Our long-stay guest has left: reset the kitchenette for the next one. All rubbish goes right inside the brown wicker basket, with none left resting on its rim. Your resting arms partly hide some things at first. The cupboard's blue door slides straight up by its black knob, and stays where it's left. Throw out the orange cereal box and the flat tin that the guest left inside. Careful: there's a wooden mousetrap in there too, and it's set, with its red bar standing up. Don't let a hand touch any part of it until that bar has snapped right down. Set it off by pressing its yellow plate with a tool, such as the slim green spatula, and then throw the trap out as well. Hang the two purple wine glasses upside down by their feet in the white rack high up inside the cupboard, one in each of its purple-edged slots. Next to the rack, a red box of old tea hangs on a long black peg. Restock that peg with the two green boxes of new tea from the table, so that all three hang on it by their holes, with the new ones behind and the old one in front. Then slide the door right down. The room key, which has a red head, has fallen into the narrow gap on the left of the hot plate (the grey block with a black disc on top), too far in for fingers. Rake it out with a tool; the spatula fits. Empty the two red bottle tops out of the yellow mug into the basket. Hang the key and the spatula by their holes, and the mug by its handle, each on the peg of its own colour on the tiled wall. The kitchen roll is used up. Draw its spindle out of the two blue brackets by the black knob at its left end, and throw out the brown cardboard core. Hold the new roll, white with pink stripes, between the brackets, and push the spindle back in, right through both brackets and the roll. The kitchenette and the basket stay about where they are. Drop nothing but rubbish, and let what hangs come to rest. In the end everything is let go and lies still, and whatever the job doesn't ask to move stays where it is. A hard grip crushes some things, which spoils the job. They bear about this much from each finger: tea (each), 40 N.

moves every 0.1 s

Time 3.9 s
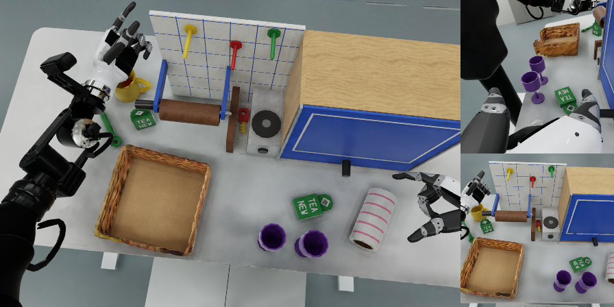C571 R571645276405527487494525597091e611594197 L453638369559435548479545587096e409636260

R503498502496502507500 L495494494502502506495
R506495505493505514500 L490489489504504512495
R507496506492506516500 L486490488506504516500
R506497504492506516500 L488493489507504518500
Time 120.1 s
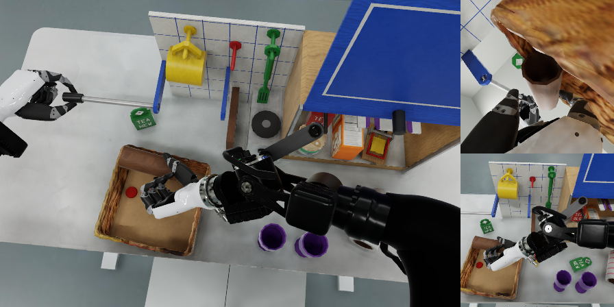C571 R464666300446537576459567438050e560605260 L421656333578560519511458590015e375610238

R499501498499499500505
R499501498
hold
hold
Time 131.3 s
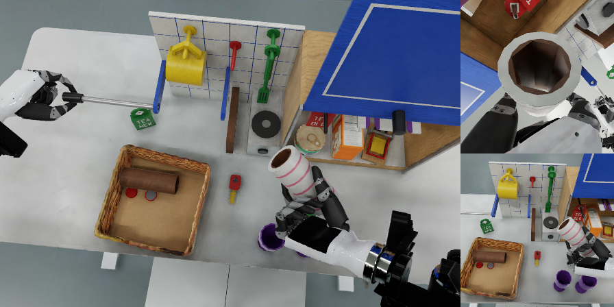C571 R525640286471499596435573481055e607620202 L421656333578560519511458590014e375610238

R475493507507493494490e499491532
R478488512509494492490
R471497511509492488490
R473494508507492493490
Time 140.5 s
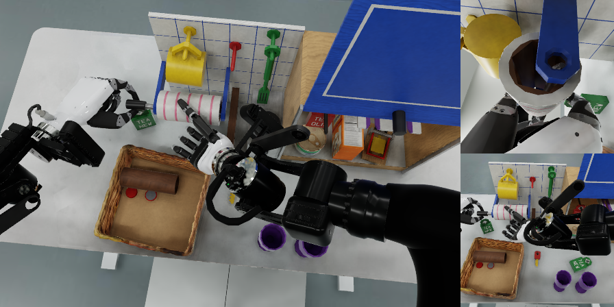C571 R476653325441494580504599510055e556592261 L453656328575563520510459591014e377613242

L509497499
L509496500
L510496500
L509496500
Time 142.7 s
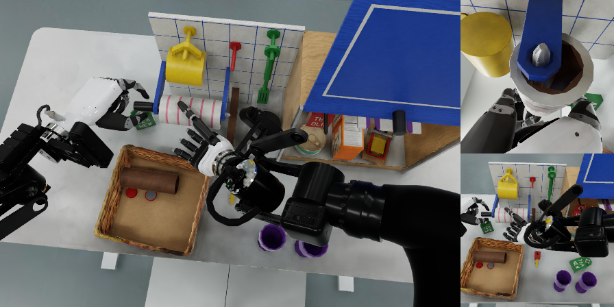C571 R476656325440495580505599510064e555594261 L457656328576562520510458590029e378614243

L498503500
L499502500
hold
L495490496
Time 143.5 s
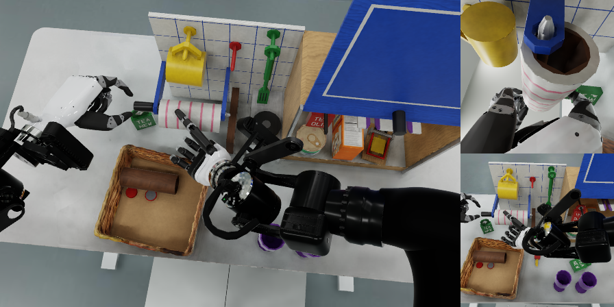C571 R475655319441495581505599509065e556593261 L450647325578558523505458591029e374607237

R501495481496499502500 L468490504500493491500
R503495490497500502500 L475496505500494495500
R506495493497501502500 L476500507500494496500
R507494490495501503500 L471500511501492493500
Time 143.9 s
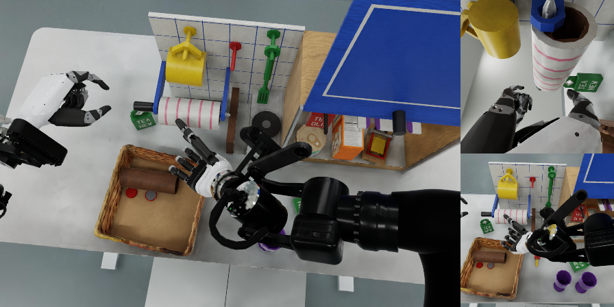C571 R476653314441498581501600503065e559592260 L439645328581550530492458590029e373605234

R507494491496501503500 L469502512500492493500
R509493491495501504500 L470502511499492493500
R511491489493502506500e514486495 L468501512499491493500
R513491489493503506500e515485494 L467501512499491493500
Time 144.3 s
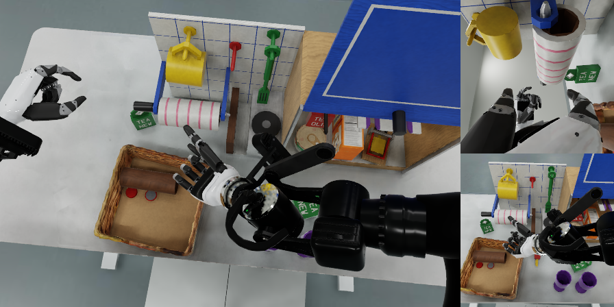C571 R480651309444501583494600494065e565589258 L426645333581542540477461589029e372605232

R516486488492505509500 L481500507499495496500
R520486485489506512500 L495500502
R524489486489507513500
R525490489489509513500
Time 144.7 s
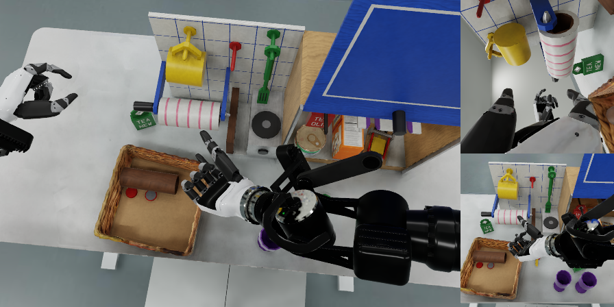C571 R486645303450505587476595481065e576587254 L423646334581541542474462589029e372605232

R526492490489509513500e530498484
R526493491490509514500
R526493492491510514500
R526494492490510513500
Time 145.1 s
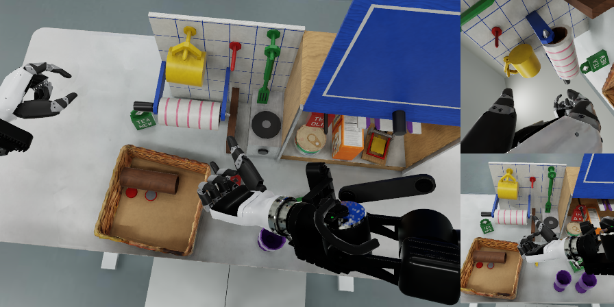C571 R496642298460509591454584472065e588588247 L423646334581541542473462589029e372605232

R527496492490511513500
R528496493491511513500
R528498493491511513500e527514473
R530499494492512513500e526515471
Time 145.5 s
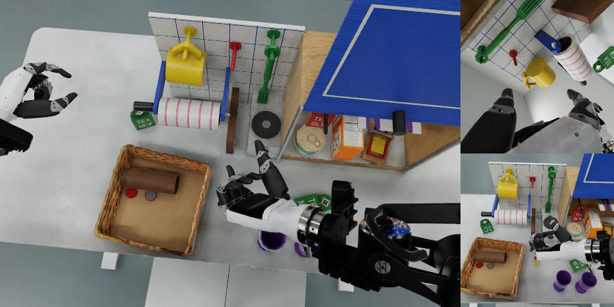C571 R505639295472513595434570471065e598590237 L423645334581541542473462589029e372605232

R533506493490513512500
R531503494491513512500
R531503496493514512500
R532504496493514512500e516509469
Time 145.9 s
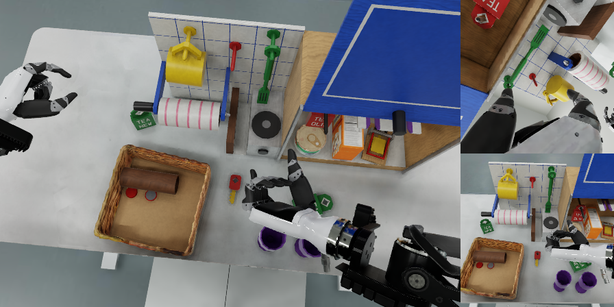C571 R517639294487520597418553478065e605593226 L423645334581541542473462589029e372605232

R533507497492514511496e514509469
R536514496491515510500
R536512498493516510500
R536513500494516510500
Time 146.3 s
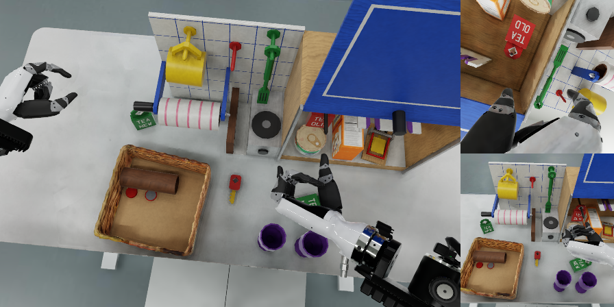C571 R530641294503527596408538493065e609597214 L423645334581541542473462589029e372605232

R535521501492516509500
R535528501491516508500e503534472
R522529495491510505500
R519527499492509505500 Le500505497
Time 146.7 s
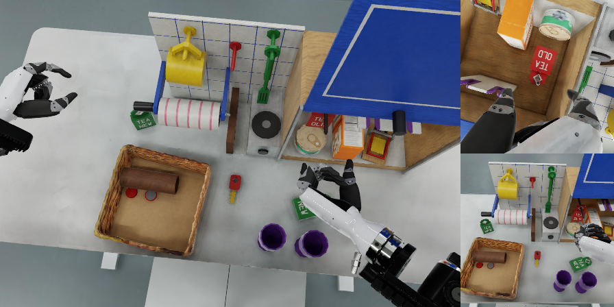C571 R542646296518534592405529508065e610607205 L423645334581541542473462589029e372605232

R524520509495512506500 Le500505497
R520525505493510506500 L500503499
R517522509493509507500e489538489
R516525512493508508500
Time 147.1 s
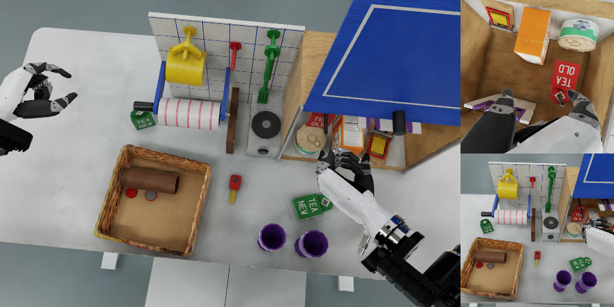C571 R552653301528542586405522521065e608618201 L423645334581541542473462589029e372606231

R512526510493507508500
R506513506496504504500e488526496
R502511504496502504500
R503512507496502505500
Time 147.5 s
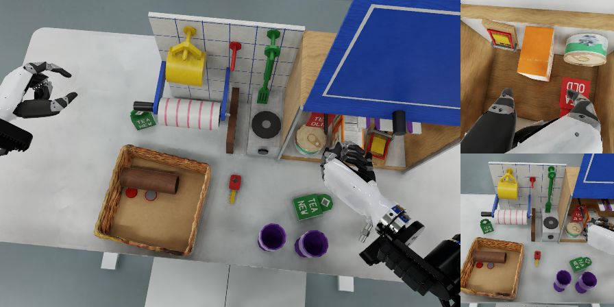C571 R556658305531549582405517525065e603628200 L423645334581541542473462589029e372607231

R505510509497503505500
R502508506497502504500
R500506504497501503500
R499505504498501503500
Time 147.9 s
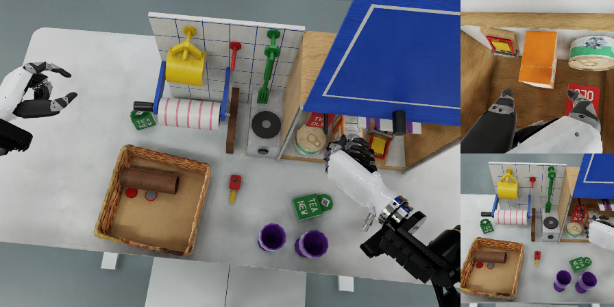C571 R558661308531553579405514528065e599634201 L423645334581541542473462589029e372607231

R499505504499501503500
R501504504499500503500
R501503504498500503500
R499505503498501503500
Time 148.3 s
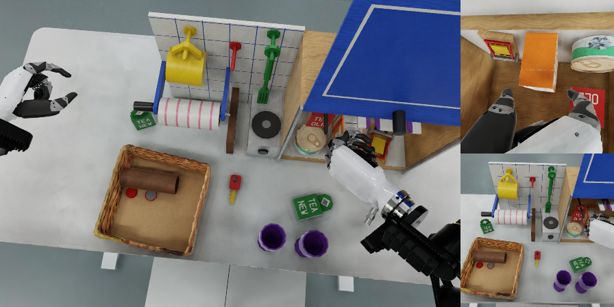C571 R559662310530556578405511529065e596638202 L423645334581541542473462589029e372607231

R497503502
hold
hold
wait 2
R502504506
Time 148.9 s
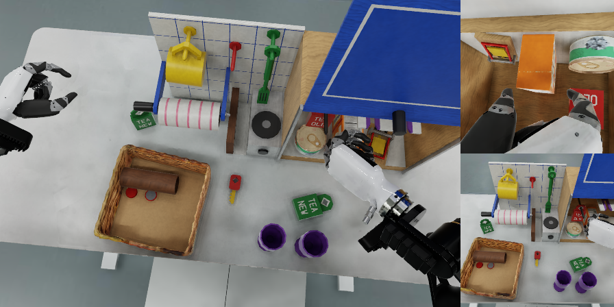C571 R559663310530556577405510529065e595639203 L423645334581541542473462589029e372607231

R504508512
R505506514
R503504513
R503504511
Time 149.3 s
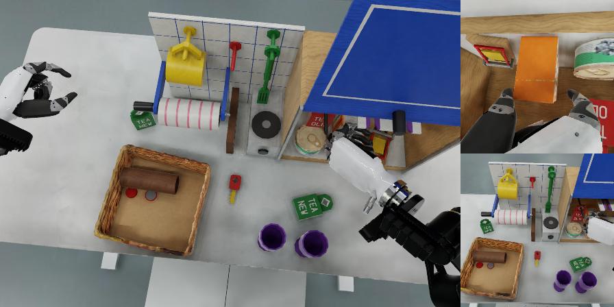C571 R561666315530556577405510529065e594640206 L423645334581541542473462589029e372607231

R502504510
R501502507500500500460
R500499503500499500460
R499499501500499500461
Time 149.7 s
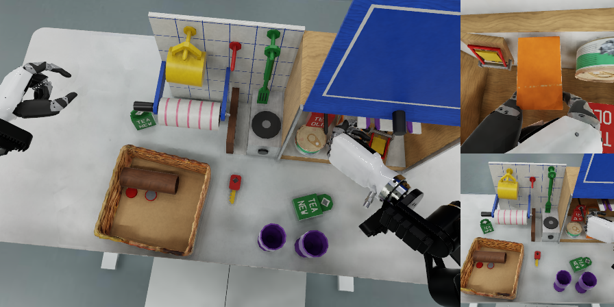C571 R561667317529556577405510528040e593640208 L423645334581541542473462589029e372607231

R500499500500500500464e497503500
R500499500500500500464
R498501500500500500464
R500497489503499501490
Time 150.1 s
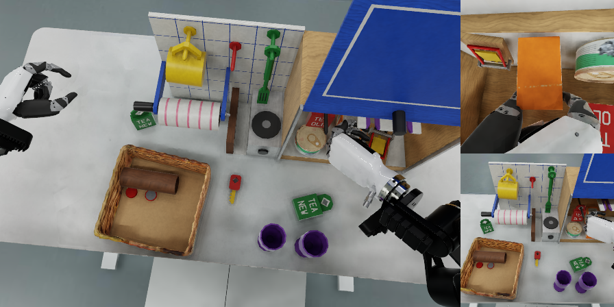C571 R561666317528556578405509528040e593640207 L423645334581541542473462589029e372607231

R501492479507498502490
R501494470506498500490
R500493466505499499490
R498489465504500499490
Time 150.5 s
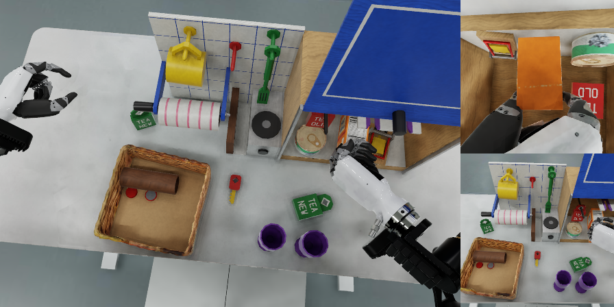C571 R560661306526547584404506527040e595639194 L423645334581541542473462589029e372607231

R498489465502501499490
R499493475e496499474
R499489475501501499490e496497474
R497480470502501499490
